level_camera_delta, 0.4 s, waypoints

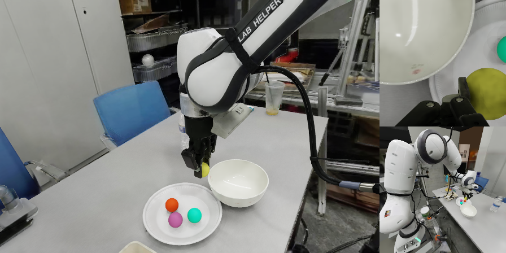R 7 377 492, -1 100 -2, -55 -2 -83, 36. Camera 519, -3 45 89, 100 7 0

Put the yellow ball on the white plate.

R460563502501500499481
